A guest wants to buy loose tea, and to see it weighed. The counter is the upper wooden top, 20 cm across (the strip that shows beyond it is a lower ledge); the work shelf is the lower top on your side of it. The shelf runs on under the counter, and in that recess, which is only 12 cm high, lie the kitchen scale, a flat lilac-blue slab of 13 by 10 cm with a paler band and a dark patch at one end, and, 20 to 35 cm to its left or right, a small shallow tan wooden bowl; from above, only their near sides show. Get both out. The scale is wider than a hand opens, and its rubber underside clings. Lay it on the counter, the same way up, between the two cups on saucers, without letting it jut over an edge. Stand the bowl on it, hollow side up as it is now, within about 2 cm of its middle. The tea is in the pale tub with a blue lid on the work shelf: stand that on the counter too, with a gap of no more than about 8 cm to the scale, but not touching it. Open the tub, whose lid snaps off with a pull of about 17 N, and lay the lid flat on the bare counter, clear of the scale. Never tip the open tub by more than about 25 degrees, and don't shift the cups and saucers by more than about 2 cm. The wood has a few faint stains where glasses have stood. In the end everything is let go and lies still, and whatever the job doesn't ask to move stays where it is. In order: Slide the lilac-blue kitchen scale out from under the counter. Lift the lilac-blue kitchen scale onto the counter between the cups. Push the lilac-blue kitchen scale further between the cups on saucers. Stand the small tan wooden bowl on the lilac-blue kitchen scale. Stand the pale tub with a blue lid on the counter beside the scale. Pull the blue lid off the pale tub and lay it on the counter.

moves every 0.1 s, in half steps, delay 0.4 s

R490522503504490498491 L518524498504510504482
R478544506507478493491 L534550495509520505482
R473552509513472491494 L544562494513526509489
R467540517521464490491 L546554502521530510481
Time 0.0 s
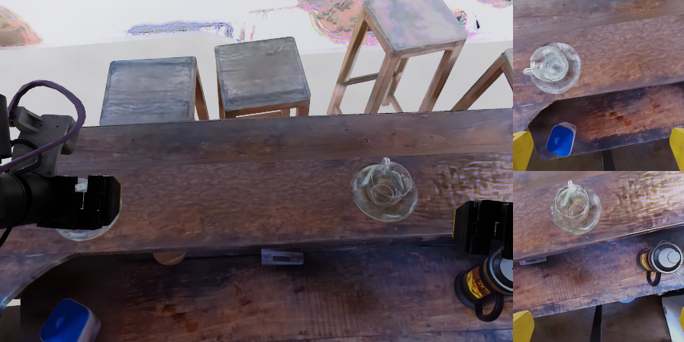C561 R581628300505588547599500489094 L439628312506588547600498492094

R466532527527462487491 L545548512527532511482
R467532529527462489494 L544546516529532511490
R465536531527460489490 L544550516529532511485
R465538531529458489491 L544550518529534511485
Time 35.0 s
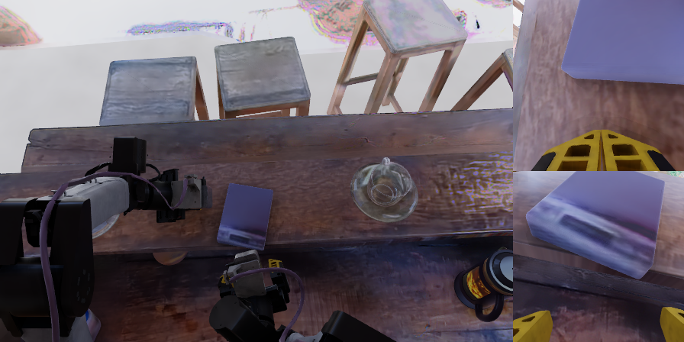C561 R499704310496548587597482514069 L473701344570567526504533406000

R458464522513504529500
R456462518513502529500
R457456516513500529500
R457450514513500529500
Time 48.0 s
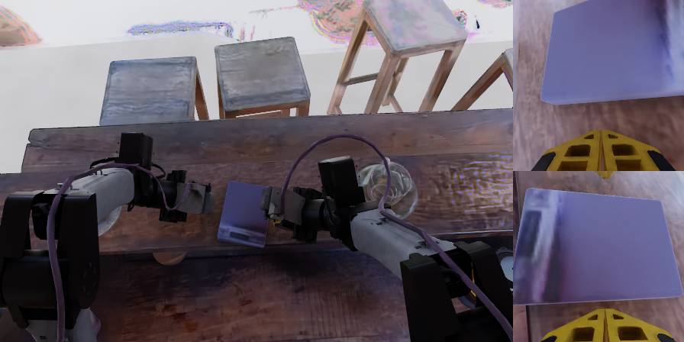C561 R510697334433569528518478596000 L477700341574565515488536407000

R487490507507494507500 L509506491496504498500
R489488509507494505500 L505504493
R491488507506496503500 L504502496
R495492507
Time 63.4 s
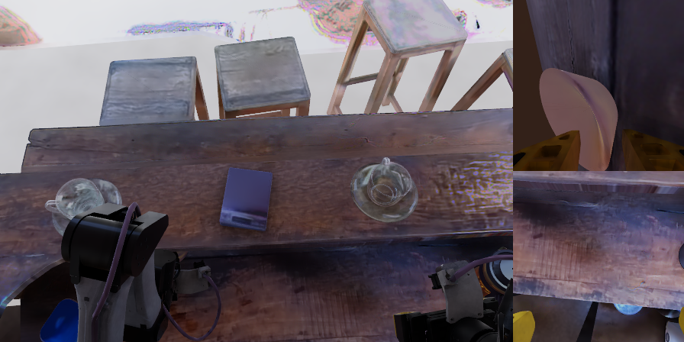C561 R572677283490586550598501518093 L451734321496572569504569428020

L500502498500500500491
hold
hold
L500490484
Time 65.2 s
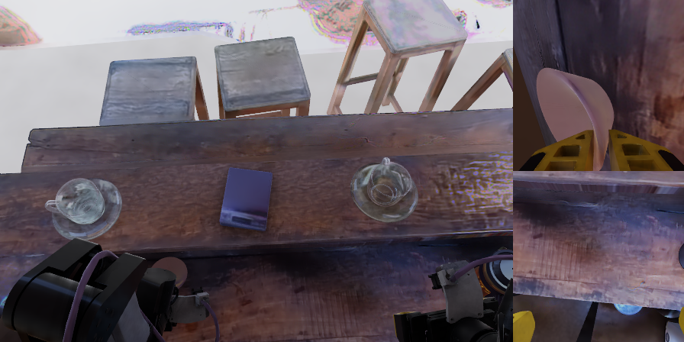C561 R572677283490586550598501518093 L453727300497584554502554416010

L499496472490496499491
L499496472490496499491
L499496472492496499491
L498498478494496499491
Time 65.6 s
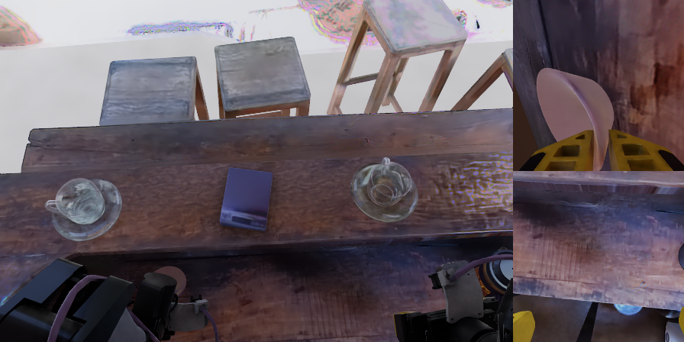C561 R572677283490586550598501518093 L452725296497586550502550414010

L496498484496496498491
L497498490
L500496496
L500496498
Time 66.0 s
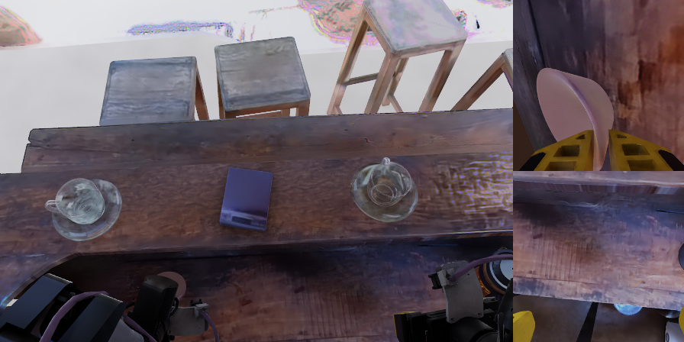C561 R572677283490586550598501518093 L453725294497588548502548412010

L500496498
L500496500
hold
hold
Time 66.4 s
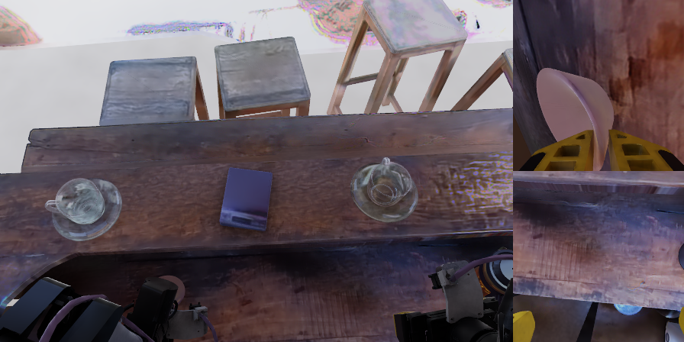C561 R572677283490586550598501518093 L452725292497589546502546411010

hold
hold
hold
hold
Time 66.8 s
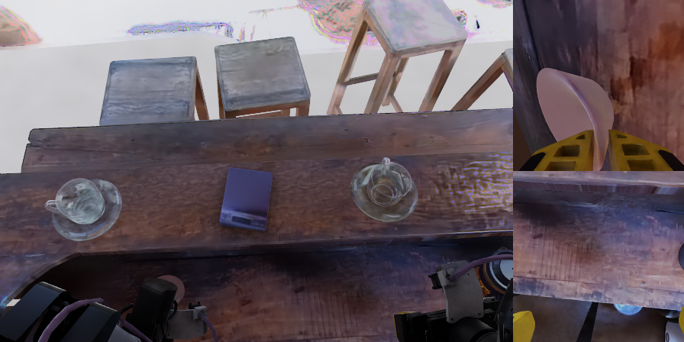C561 R572677283490586550598501518093 L452725292497589546503546412010

L524460500502504500491
L548420499504508500491
L566386500506510499491
L559386490500504504491
L540408478489502513491
L528420481486500517491
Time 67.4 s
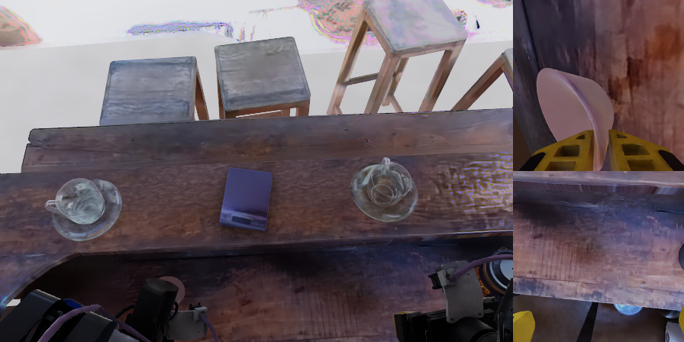C561 R572677283490586550598501518093 L454722292499588548502548412010

L525426512496510516491
L530426539509520511491
L528442562517528508491
L531454575521536508491
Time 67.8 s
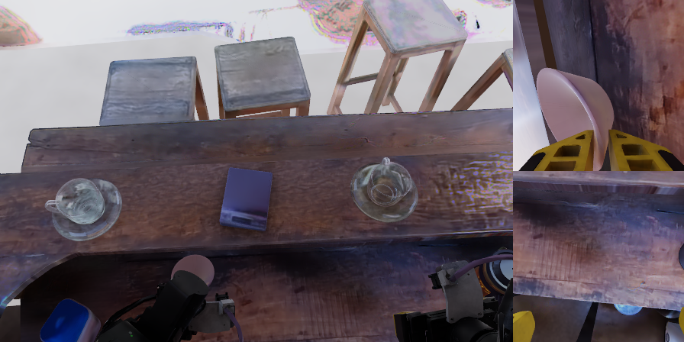C561 R572677283490586550598501518093 L471699295509584554496555416010

L533462577520534504491
L546458586526540500491
L555452597532544495491
L553454591532540495491
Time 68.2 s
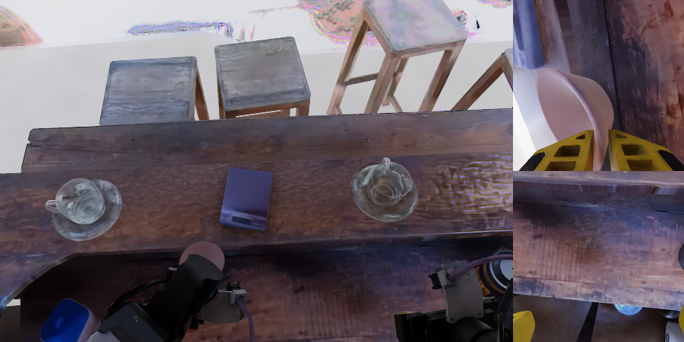C561 R572677283490586550598501518093 L474691301510582556487557419010

L557456595527532493491
L562458599524524494491
L563460609520518494491
L548464584518514494491
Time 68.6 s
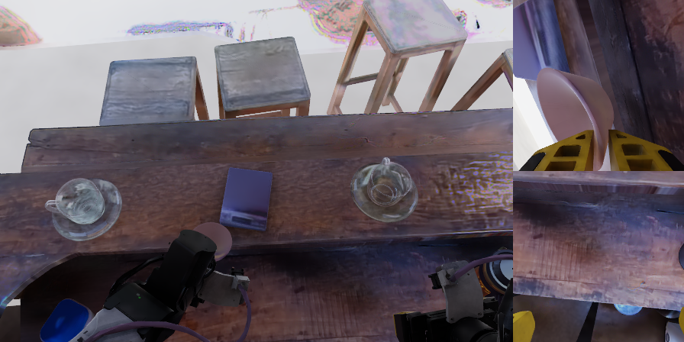C561 R572677283490586550598501518093 L477690310516579559476561425010

L546474580518512494491
L546486582516512495491
L551494592514512495491
L544508580514508495491
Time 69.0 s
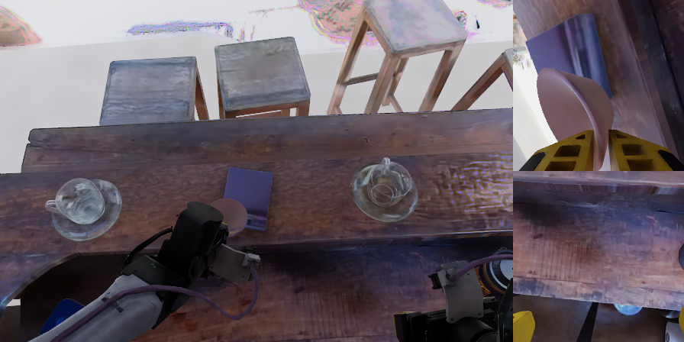C561 R572677283490586550598501518093 L484687324523575561469566431009

L534518565514508495491
L524522546514506495491
L520518536512506495491
L517504529512504495491
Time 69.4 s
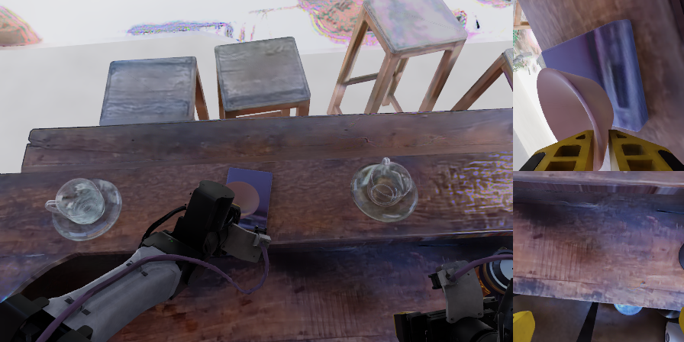C561 R572677283490586550598501518093 L489690333526575562467567433009

L514502521508506497491
L511502515506504497523
L511502513504504500523
L511502511504504500519
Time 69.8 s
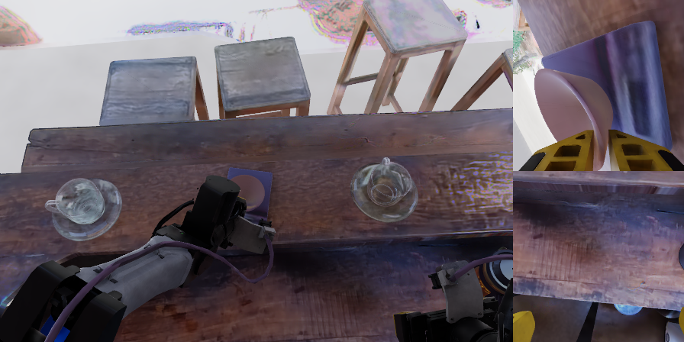C561 R572677283490586550598501518093 L491694337527572564467569435009

L509502511
L509498511
L507494509
L507492507
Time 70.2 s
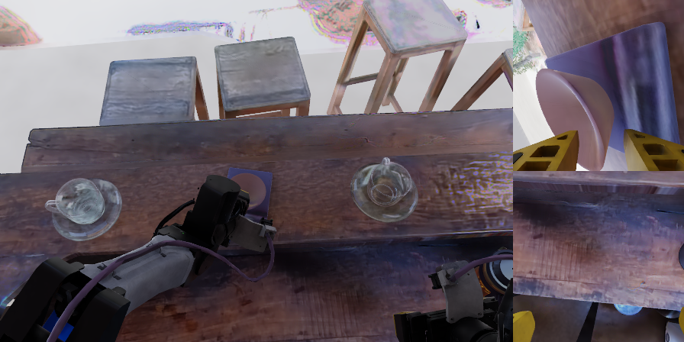C561 R572677283490586550598501518093 L491694337527572564467570436031

L505494506
L497484488
L488474475
L482462458
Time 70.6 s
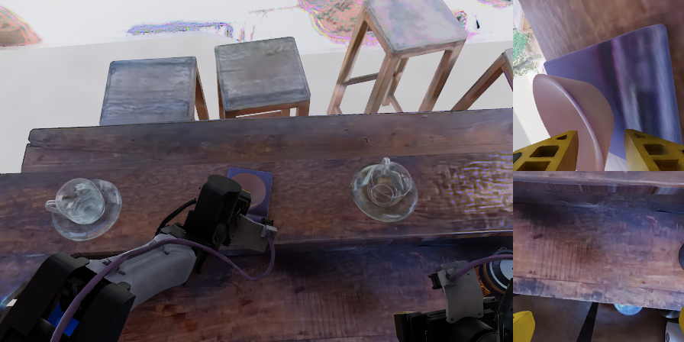C561 R572677283490586550598501518093 L492694339528571565467570437031

L476454442
L476468436
L478488440492500503500
L481504446490498505500
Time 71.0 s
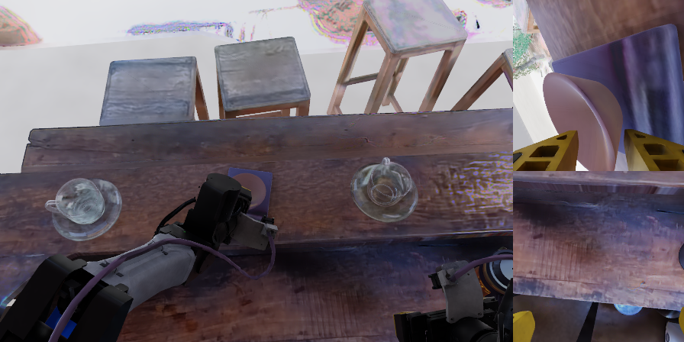C561 R572677283490586550598501518093 L492691338529569566467572439031

L481510452490498505500
L484508455490496505500
L482504462492496503500
L482504463494494503500
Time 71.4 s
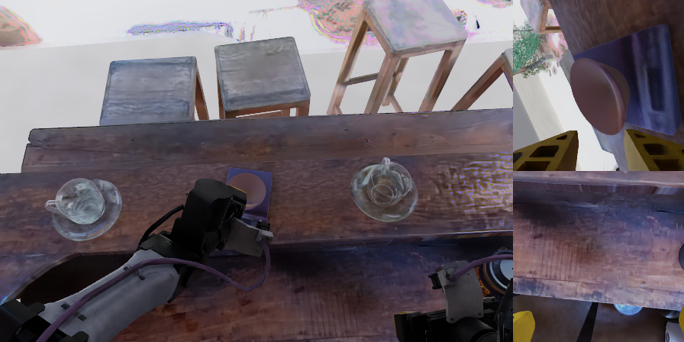C561 R572677283490586550598501518093 L490684332531567567467574441031

L480504464494494503500
L483506465494494503500
L483508473494494503500
L484510479494492503500
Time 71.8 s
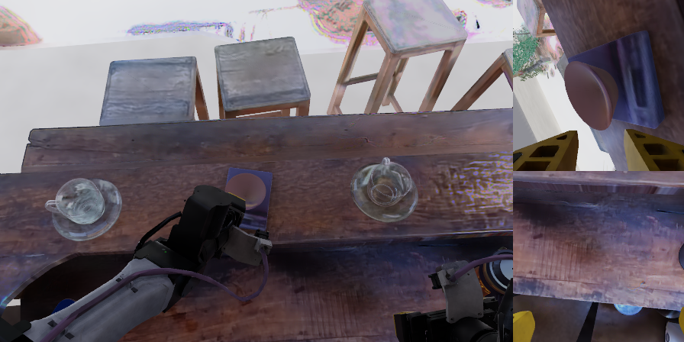C561 R572677283490586550598501518093 L490683329531568566466573441031

L484514481494492505500
L484514481494494505500
L484512481494494505500
L485510485494494503500
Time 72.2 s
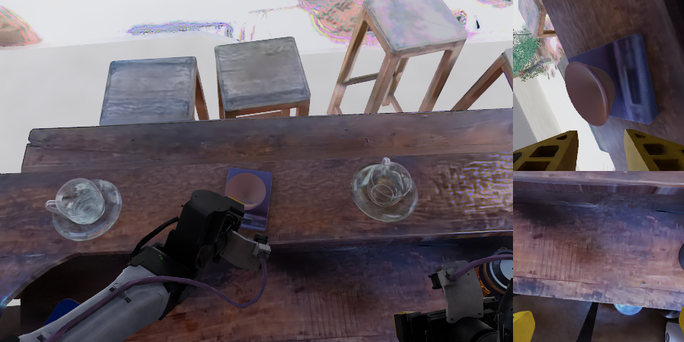C561 R572677283490586550598501518093 L490682327532568566466573441031

L491504491
L496502496
hold
hold
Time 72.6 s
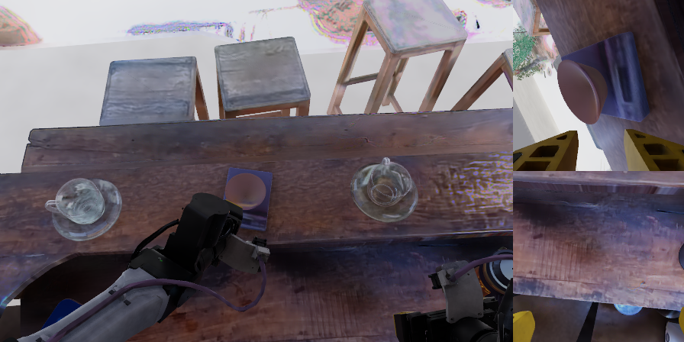C561 R572677283490586550598501518093 L488683325529570565466571438031

hold
hold
hold
L479504490494488497507
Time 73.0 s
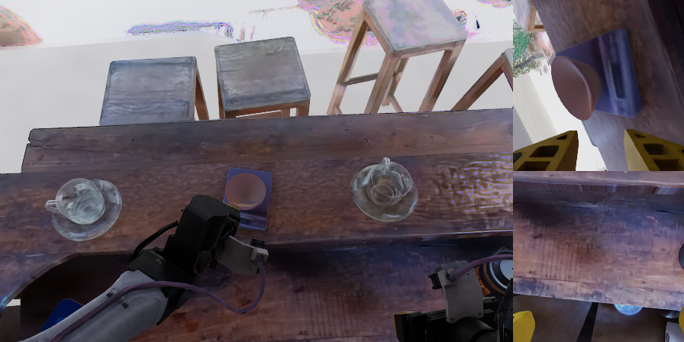C561 R572677283490586550598501518093 L488684324528571565467570437031

L456510478485474493507
L435516468479462492511
L425522467475454490507
L418526466473452491511
L418530462471450491507
L420530459469450491511
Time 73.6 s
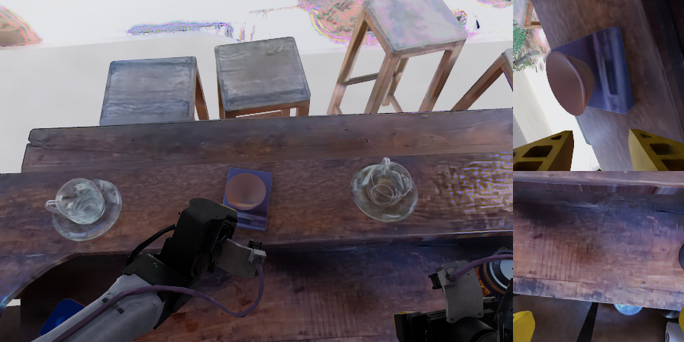C561 R572677283490586550598501518093 L484684321526573564474569432041

L422530457469452491507
L419530455469452491511
L419532453469452491507
L417532450469452491512
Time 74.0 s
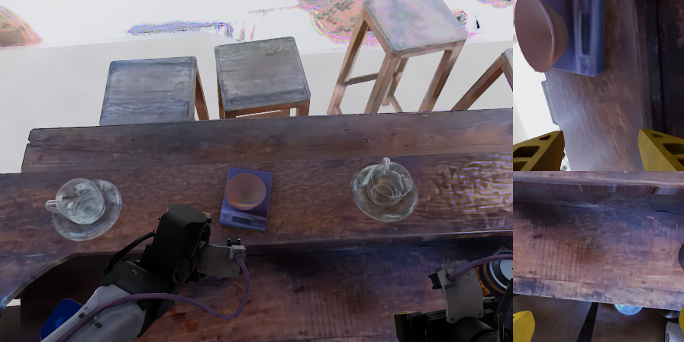C561 R572677283490586550598501518093 L473686317515579560495561421054

L419532449469454491508
L420532445467456489512
L424530445467456487508
L426530443468458485512
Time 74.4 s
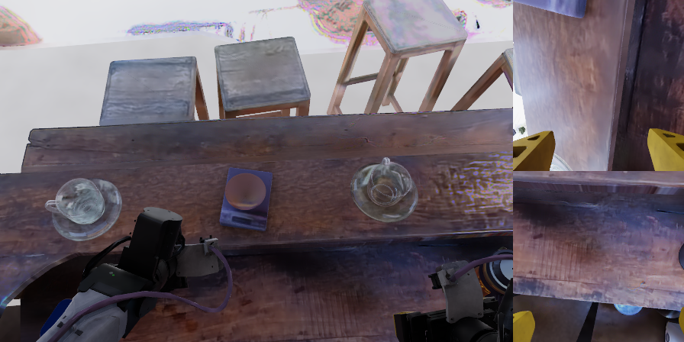C561 R572677283490586550598501518093 L460689312504585552519550416067

L430530442468458485508
L432528444470460485512
L434528444468460483508
L434530444468462483505
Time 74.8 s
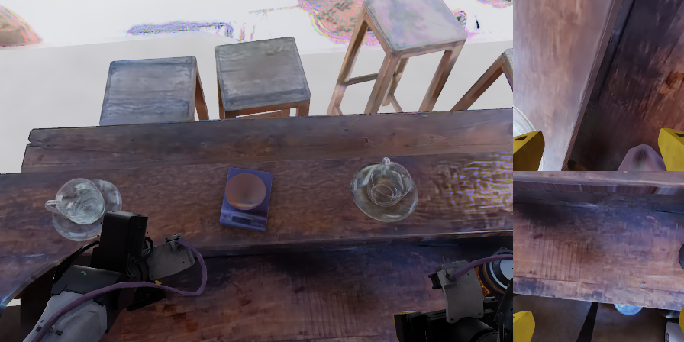C561 R572677283490586550598501518093 L447692306496591542540540417080

L435530446470466483500
L452518462479476486500
L451512469481480488500
L445512471483478488500
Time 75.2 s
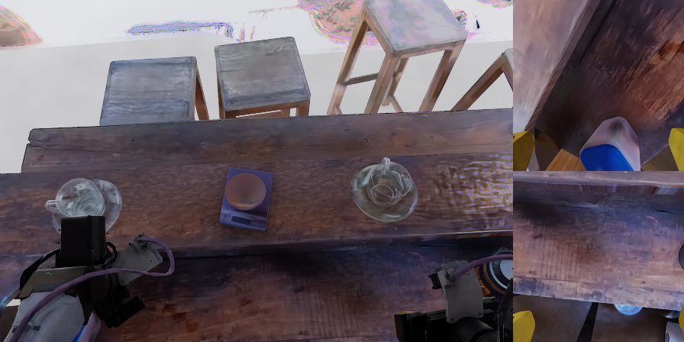C561 R572677283490586550598501518093 L432697298492596526564525428093

L451510474485482487500
L451512473483482488500
L458510476485486487500
L460510480485486487500
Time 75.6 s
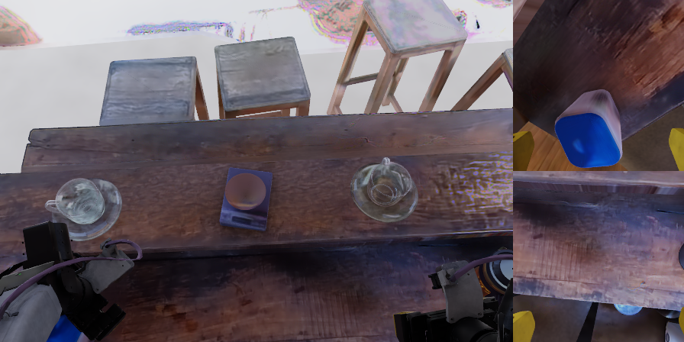C561 R572677283490586550598501518093 L422700291493599514578514439093

L466508481487488489500
L479510486491494491500
L485514487491496493500
L489516489493498493500
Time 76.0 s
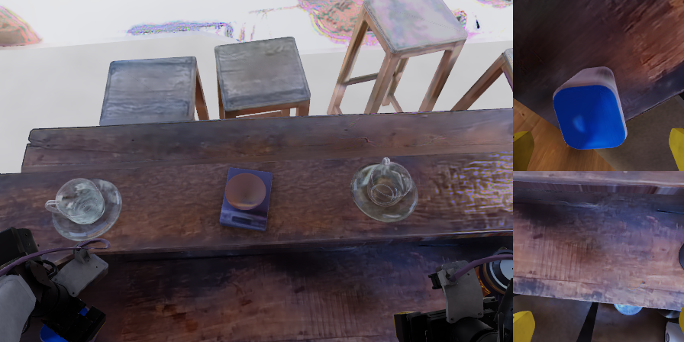C561 R572677283490586550598501518093 L414702287495600507585508449093

L489518491493500493500
L487516493493500495500
L487516495495500494500
L485514495496500496500
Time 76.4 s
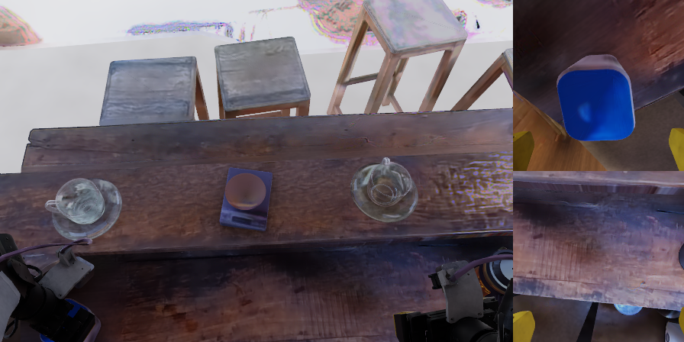C561 R572677283490586550598501518093 L410704285497600502589503455093

L486512497
L490508499
L494504499
L496502498
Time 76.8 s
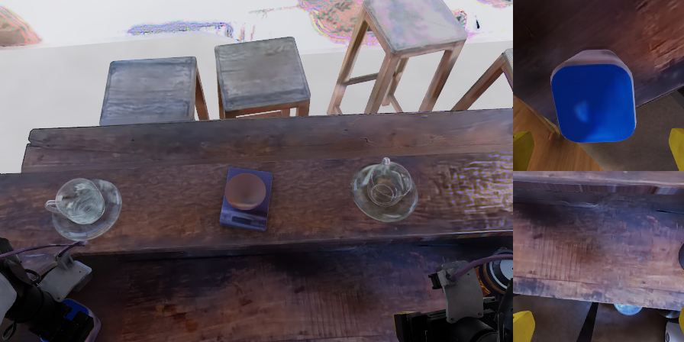C561 R572677283490586550598501518093 L408707284499600500590501457093

L498502496496502496500
hold
hold
hold
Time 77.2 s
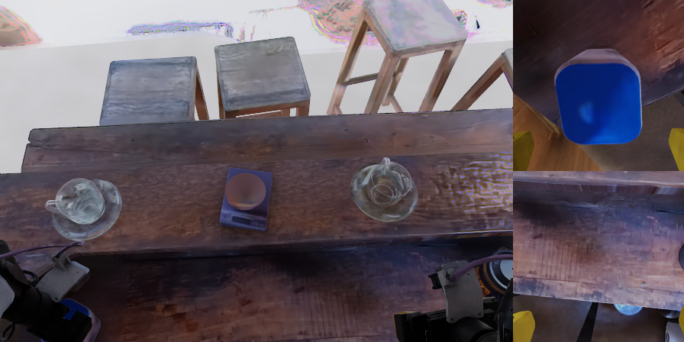C561 R572677283490586550598501518093 L408707284498600500590502457093

L502500496
L504500496
hold
hold
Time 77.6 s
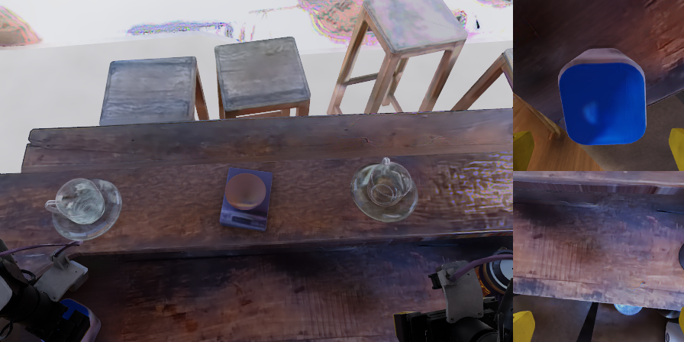C561 R572677283490586550598501518093 L407707284499600500590501456093

hold
hold
hold
L500518502
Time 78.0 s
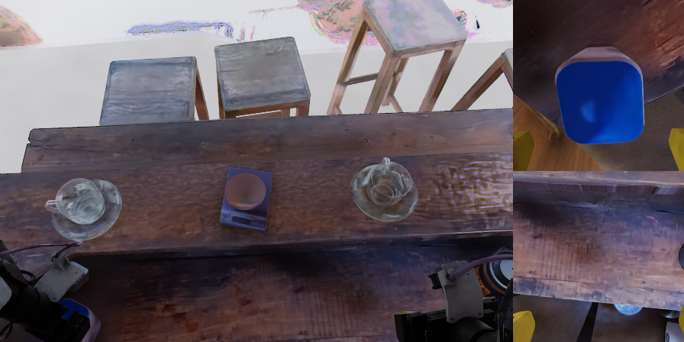C561 R572677283490586550598501518093 L407707284499600499590500456093

L500534502
L500544502
L502546500
L502538498502498502494
L500530500502498502494
L500520500502498502490
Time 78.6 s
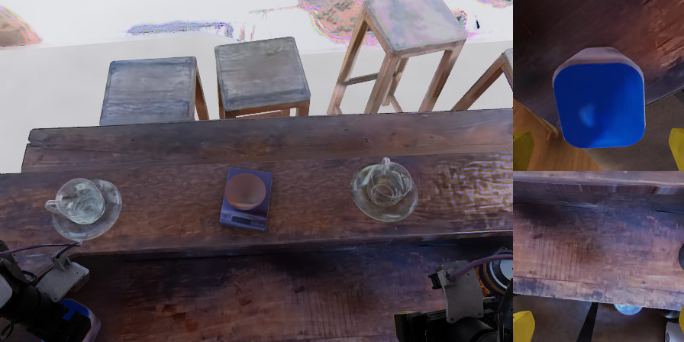C561 R572677283490586550598501518093 L407711284500600498590499456093

L500514500502498502494
L504508498
L505508493
L507508493
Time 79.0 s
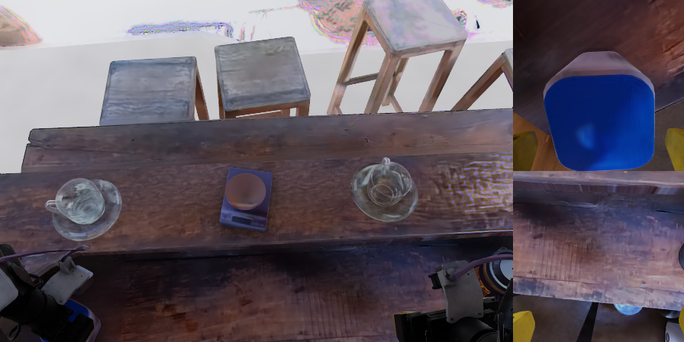C561 R572677283490586550598501518093 L407715284500600499590499456085

L507508493
L507508491500498498477
L507508491500498498477
L502506496500498502487
L503508494
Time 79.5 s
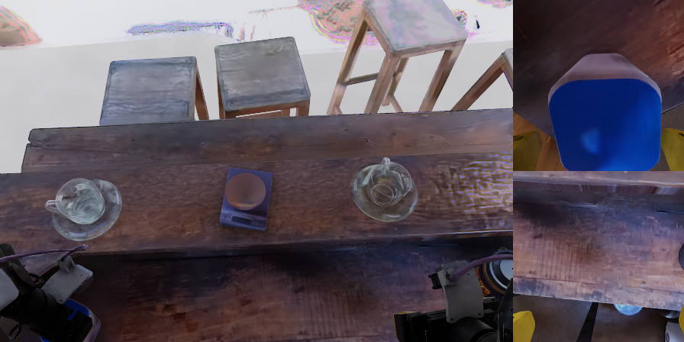C561 R572677283490586550598501518093 L406715284500600499590500457083

L503508494
L503508494
L503508494
L503508494
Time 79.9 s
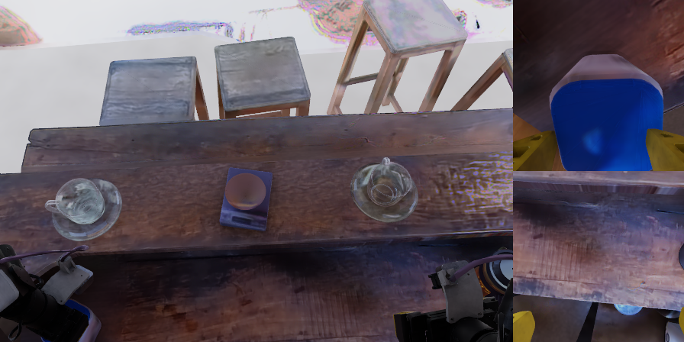C561 R572677283490586550598501518093 L407715284500600500590500457061

L503508494
L505492493
L505476493
L503442494
L502410496
L500420500
L500448502
L507480491495500494500
L507490491495500494500
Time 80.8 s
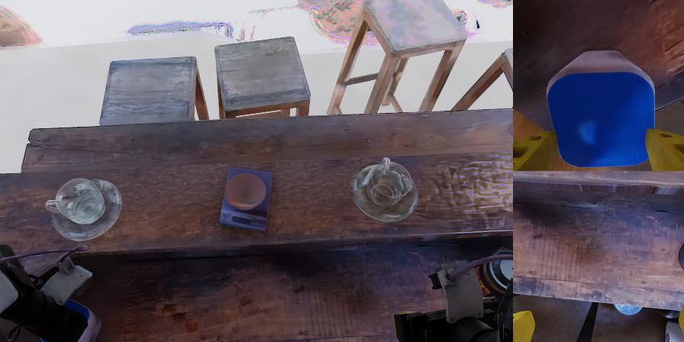C561 R572677283490586550598501518093 L407712283499600499590500457061

L504488498
L500488502
L499490506
L497490508
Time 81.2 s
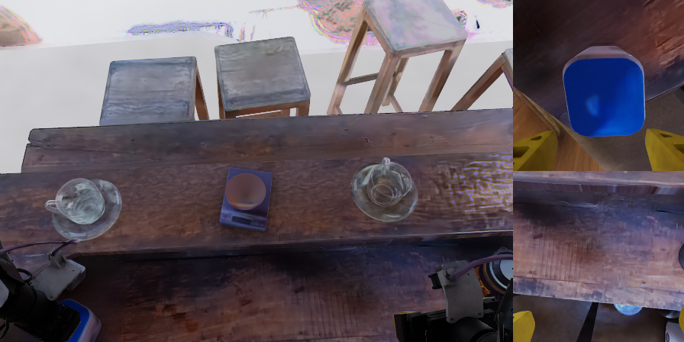C561 R572677283490586550598501518093 L407705283499600499590500457061

L497494506
L500496504
hold
hold
